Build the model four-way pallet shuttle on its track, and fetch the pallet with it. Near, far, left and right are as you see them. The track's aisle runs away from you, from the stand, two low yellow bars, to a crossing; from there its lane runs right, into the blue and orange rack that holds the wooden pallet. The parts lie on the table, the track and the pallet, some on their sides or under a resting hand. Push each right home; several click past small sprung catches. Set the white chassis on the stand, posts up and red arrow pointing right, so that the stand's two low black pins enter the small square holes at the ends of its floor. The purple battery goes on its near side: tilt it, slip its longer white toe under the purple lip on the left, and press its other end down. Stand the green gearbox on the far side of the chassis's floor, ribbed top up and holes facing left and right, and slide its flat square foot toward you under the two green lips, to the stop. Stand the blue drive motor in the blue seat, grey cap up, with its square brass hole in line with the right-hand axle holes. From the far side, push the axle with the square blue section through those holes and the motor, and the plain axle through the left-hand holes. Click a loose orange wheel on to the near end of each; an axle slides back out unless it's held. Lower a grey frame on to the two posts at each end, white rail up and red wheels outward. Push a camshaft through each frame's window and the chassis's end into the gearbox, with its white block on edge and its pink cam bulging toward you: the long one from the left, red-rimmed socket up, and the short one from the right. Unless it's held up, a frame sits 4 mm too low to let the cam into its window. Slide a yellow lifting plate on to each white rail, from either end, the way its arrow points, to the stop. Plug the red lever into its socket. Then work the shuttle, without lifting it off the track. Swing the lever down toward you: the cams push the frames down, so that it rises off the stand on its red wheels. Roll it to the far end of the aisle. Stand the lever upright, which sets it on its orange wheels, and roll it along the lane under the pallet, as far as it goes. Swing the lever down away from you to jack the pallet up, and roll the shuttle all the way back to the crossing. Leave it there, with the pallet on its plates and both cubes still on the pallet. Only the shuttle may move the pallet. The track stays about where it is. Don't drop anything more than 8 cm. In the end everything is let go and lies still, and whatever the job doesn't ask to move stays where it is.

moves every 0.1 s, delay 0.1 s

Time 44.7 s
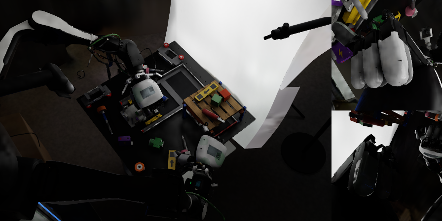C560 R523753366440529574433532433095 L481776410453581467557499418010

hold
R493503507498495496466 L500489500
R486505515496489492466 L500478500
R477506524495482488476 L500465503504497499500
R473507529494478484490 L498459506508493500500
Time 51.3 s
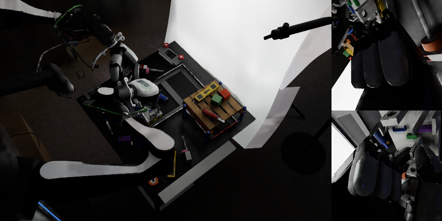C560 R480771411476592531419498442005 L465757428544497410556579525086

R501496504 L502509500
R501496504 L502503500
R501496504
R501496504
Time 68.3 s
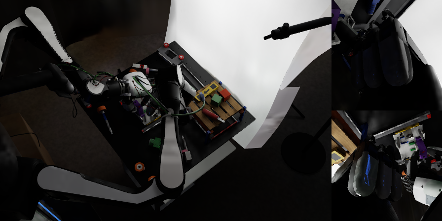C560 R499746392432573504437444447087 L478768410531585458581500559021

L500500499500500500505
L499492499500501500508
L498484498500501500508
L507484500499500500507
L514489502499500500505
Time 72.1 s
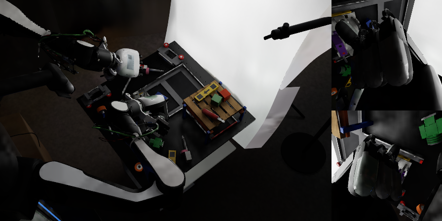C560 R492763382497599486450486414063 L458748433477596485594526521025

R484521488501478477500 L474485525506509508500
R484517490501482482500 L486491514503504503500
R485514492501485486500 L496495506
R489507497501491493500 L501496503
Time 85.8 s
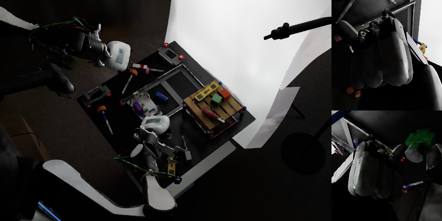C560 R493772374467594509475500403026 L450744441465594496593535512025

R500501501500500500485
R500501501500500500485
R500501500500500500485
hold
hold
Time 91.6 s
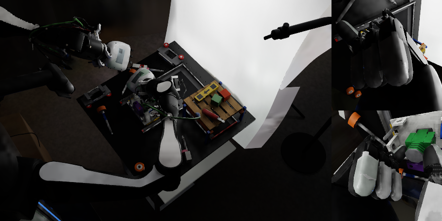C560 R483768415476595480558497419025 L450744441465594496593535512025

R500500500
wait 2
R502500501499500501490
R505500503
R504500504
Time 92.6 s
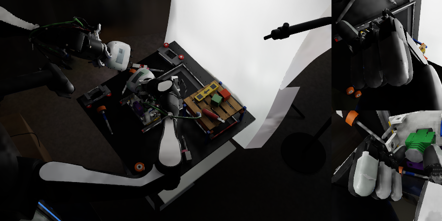C560 R483768415474594478559497419025 L450744441465594496593535512025

R502500502
R502500502
R502500502
R502500501
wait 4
R501501500500501500490
R500503499500502499490
R498503498
R496502496
R496502496
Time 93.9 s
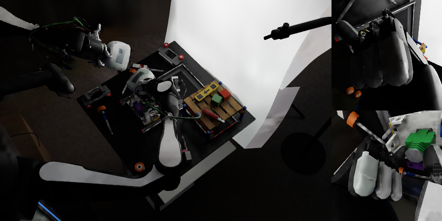C560 R483768415474594479557497418025 L450744441465594496593535512025

R497502497
R497503497
R497503497
R498503497
R498502497
R497502497
R497503497
R498502497
R498502498499500500516
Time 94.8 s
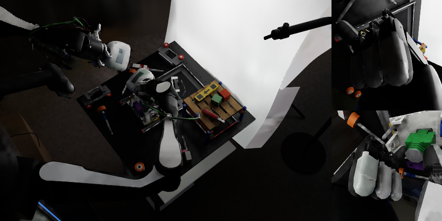C560 R483768415475595480557497418025 L450744441465594496593535512025

R498502498499500500516
R498502498499500500512
R496501496499499501507
R497501496499499501506
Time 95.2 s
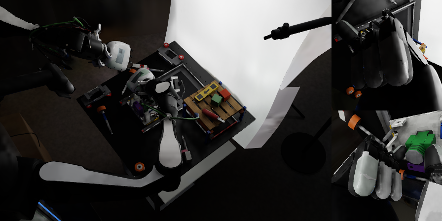C560 R484768416476595481556497417029 L450744441465594496593535512025

R498501497499499501505
R498501497499500501505
R499500498499500501505
R499500499500500501505
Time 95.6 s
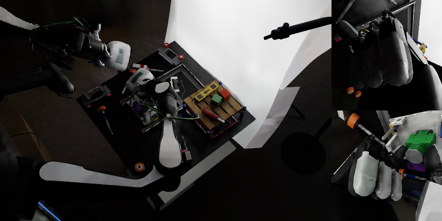C560 R483768415476595480556497417029 L450744441465594496593535512025

R500501499500500500505
R501501499500500500505
R500500500500500500505
R500499500500500500474
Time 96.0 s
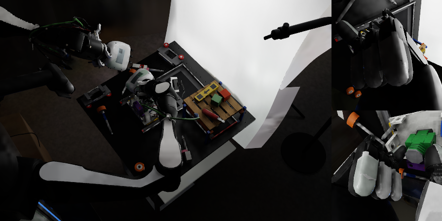C560 R483768415475595480556497418029 L450744441465594496593535512026

R500497501500500500474
R500497501500499500483
R500498501501499500484
R500498501501500500484
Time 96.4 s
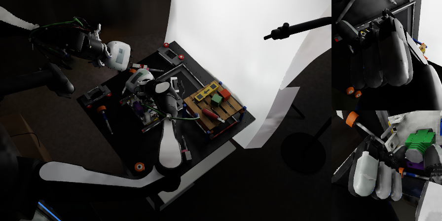C560 R483768415475595479557497418026 L450744441465594496593535512026

R500497501
R500498500
R499498500
R500498500
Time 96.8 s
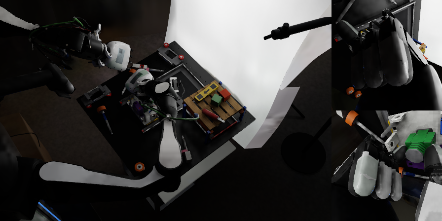C560 R482768414475595480557497418026 L450744441465594496593535512026

R500498501
R500498501
R499498501
R499498501
R500498501
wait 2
R499498501500500499517
R499497501500500499517
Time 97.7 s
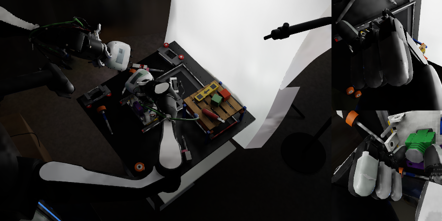C560 R482768414475595480556497418026 L450744441465594496593535512026

R499498501501500500513
R502499502501500499508
R503499502501501500506
R503499502501501499505
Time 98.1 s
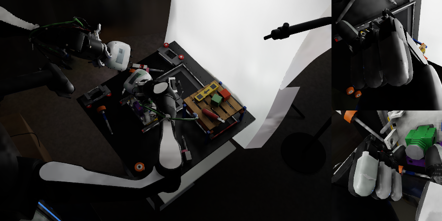C560 R481768414475595479558497418031 L450744441465594496593535512026

R503500502500501499505
R502500502500501500505
R501499502501500500505
R501499501500500500505
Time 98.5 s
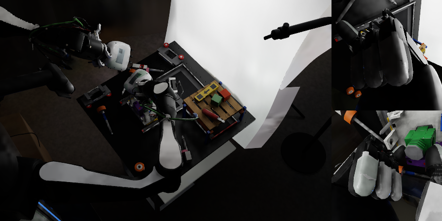C560 R482768414475595479558497418031 L450744441465594496593535512026

R501500501500500500505
R501500501500500500505
R500500500500500500505
R499500500500500500505
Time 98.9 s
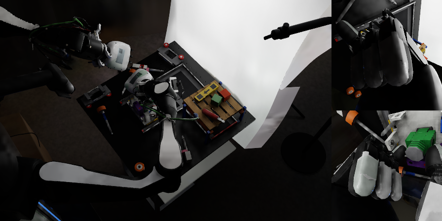C560 R482768414475595480557497418031 L450744441465594496593535512026

R499500500500500500505
R499491499
R499482499 L500499500
R501472498503501500500 L500499501
R505467495505503500500 L500500501
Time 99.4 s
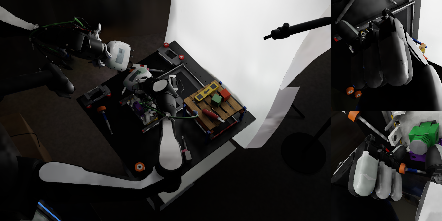C560 R481762414474595480557498418032 L450744441465594496593535512026

R511474484509510502500 L509505498500493500540
R517482475513517503500 L518510495499487501540
R524489462512526502500 L532515489500483501540
R529492454509531500500 L542517482500480500535
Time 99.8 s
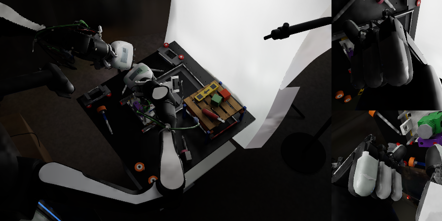C560 R484753408471596501542513410032 L454747439468594486589535529056

R531491451505534497500 L548518479501479500526
R530491449500535496500 L550519476500479500517
R531490450495533492500 L549520476500478500510
R531489450492531490500 L547520476499477500507
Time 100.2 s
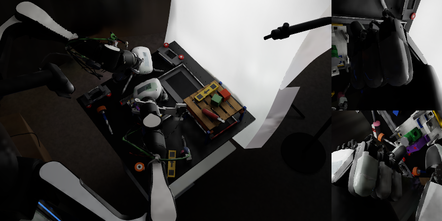C560 R495749393485598516506517402032 L471754432476594475575534557077

R526492444484531496500 L546520476499477500505
R524493440479530497500 L546519476499477500505
R523493443474524501500 L538516478499481500500
R521493448472517504500 L531513480499485500500
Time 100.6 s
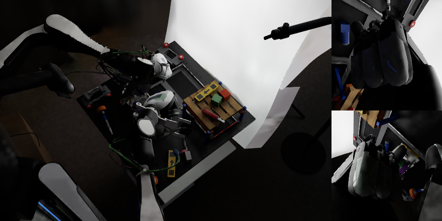C560 R507746372497600493471492404032 L488761426488594467554534577078

R513494462477510507500 L517508487499492500500
R508495472481506508500 L506503494
R502497487490502506500 L500500498
R500498497497501503500 L500500499
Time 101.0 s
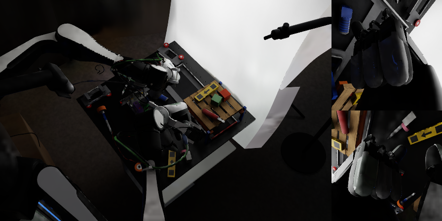C560 R511744360487594468464466413032 L492763422490593466549535580079

hold
hold
hold
hold
L509507507506501497460
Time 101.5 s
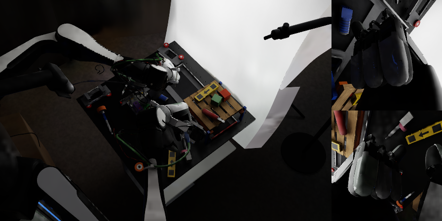C560 R511744361487594468464466413032 L492763422490593466548535580079

L519513513511502494460
L522519513512502494465
L519521509510502494480
L514518506508502496492
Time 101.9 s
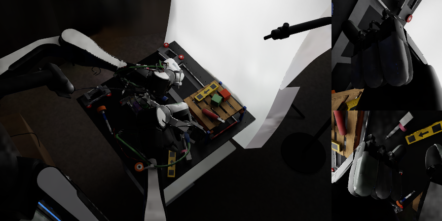C560 R511744361487594468464466413032 L499769428498598479551519584036

L507516502504502498500
L504515500
L502513499
L501512500
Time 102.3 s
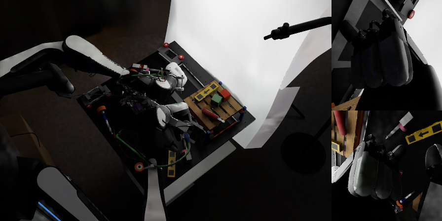C560 R511744361487594468464466413032 L501775428500598483552515584035

L501507500
L501506500
L500506500
L500508499
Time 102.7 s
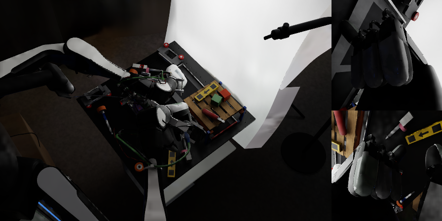C560 R511744361487594468464466413032 L501778429500598483552515584035

L500507499
L501505499501501500467
L501504500501500500467
L501503499500500500480
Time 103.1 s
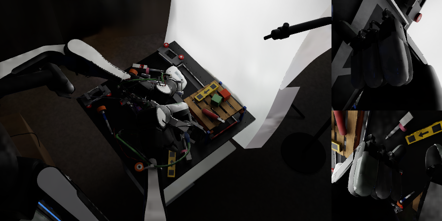C560 R511744361487594468464466413032 L501779428500599484552514584012

L500502499500500500494
L500502499500501500494
L500502499500501500495
L500502500
L499502500
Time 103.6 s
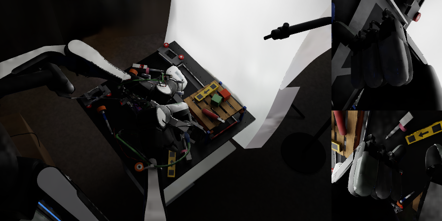C560 R511744361487594468464466413032 L501779429500599484552513584011

L499502499
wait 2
L500498500499500500531
L500494500499500500531
L500495499500500500522
L501494500501499500513
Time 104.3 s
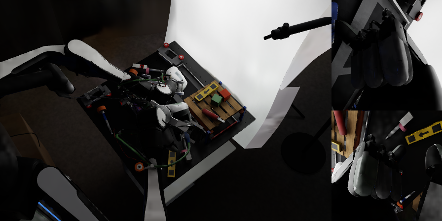C560 R511744361487594468464466413032 L501780428500599483553515584025

L501495501501499500508
L501495501500499500506
L501495501500500500505
L501495501501500499505
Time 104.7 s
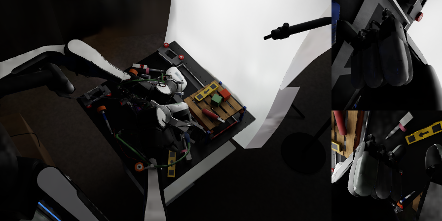C560 R511744361487594468464466413032 L501779428499598483553515584029

L502496501501500499505
L501498501
hold
hold
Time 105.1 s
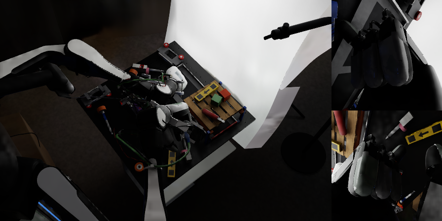C560 R511744361487594468464466413032 L501779428500599483553514584030

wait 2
L500492500
L500484500
L499473499498499501540
L497466499496499502540
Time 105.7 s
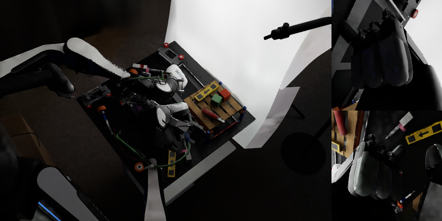C560 R511744361487594468464466413032 L501773428499599483553515583038

L489469494492499504540
L481475490489499506530
L482487491491499505520
L488496495494499503513
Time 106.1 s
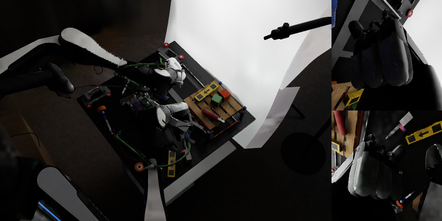C560 R511744361487594468464466413032 L497763425493596473551526582072

L491499497497500502508
L492500496497500502506
L493500496497500502505
L493499496
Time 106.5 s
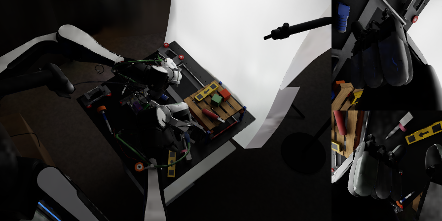C560 R511744361487594468464466413032 L493763423490594468550533580078

L495499498
L497500499
hold
hold
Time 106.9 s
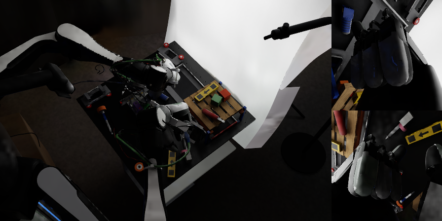C560 R511744361487594468464466413032 L492763422489594467550534580078

hold
L504506504500502493460
L509511509502504485460
L512514516504507479463
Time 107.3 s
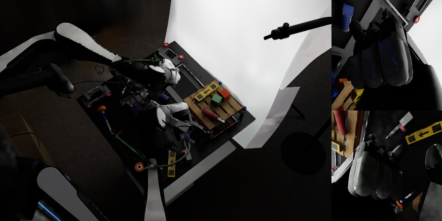C560 R511744361487594468464466413032 L495764422499594467555528579054

L512515519505508476479
L509517518505508478490
L506519516504507481500
L502524511503504489500
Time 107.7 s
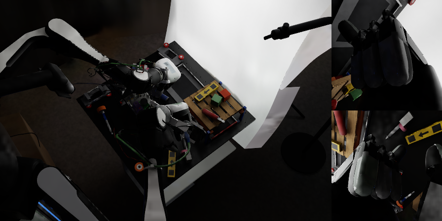C560 R511744361487594468464466413032 L500771428528592471566504575033

L499527507502502497500
L499523503
L501518499
L501510498501501500470
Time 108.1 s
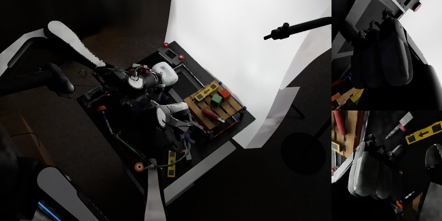C560 R511744361487594468464466413032 L499780430530591472567501574033

L501505499501501500470
L501502500500500500481
L501501500500500500488
L500501500500500500488
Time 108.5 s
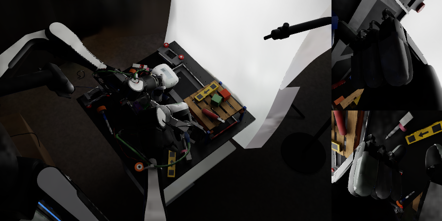C560 R511744361487594468464466413032 L500780430530591472567500574017

L500501500500500500488
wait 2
L500488498500502500490
L499476496499504500490
L497460490499512499490
L493450487500519499490
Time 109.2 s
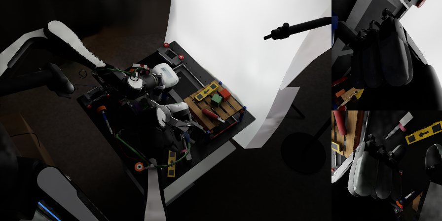C560 R511744361487594468464466413032 L499774427526592470573502568017

L484455477499525498490
L478463470499528498490
L470480460499531499490
L467492454499530500490
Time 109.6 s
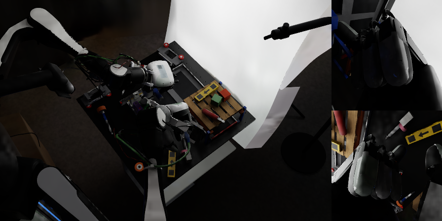C560 R511744361487594468464466413032 L493760415514591462593500536017

L465497450500531500490
L465498449499531500490
L469505451499532499490
L473512457499531499490
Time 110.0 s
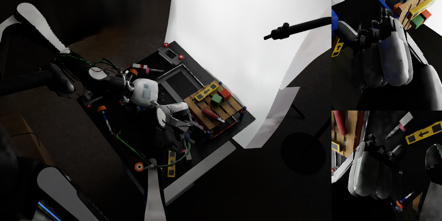C560 R511744361487594468464466413032 L480760395497591459600500493017

L479527467499530499490
L485537475499528499490
L488541487502522500490
L490539494504517501490
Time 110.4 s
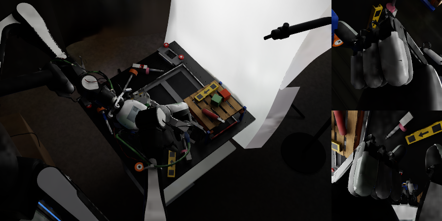C560 R511744361487594468464466413032 L473773384482590460591499458017

L495529498504510500490
L500520501503505499490
L503509501
L503502503502501498490
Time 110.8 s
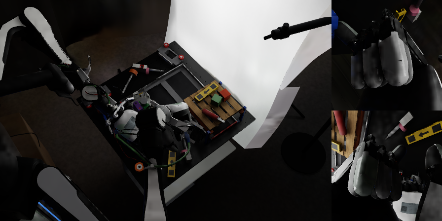C560 R511744361487594468464466413032 L471781383478591464587501450017

L502500501
hold
hold
L501499501501500499519
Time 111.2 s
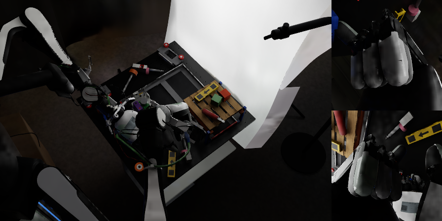C560 R511744361487594468464466413032 L471781383479591464587500450017

L501499501501499499519
L500499500500499500515
L500500499499500500509
L500500500500500500506
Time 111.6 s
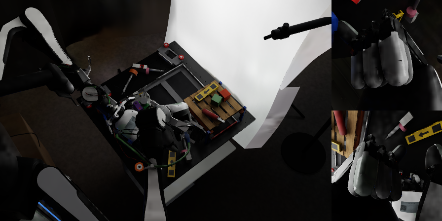C560 R511744361487594468464466413032 L472781383480591463587500451024

L501500502501501499505
L499499499499499501505
hold
L499500498
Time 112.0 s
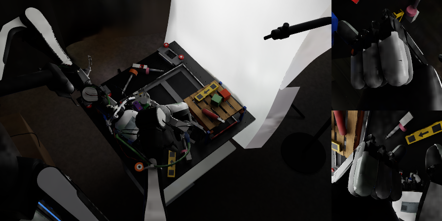C560 R511744361487594468464466413032 L472781384480592465587500451025

hold
hold
hold
hold
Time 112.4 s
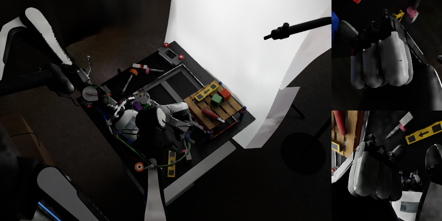C560 R511744361487594468464466413032 L472781384480591465587500451026

hold
hold
L500491499
R499501500 L500481499500501499500
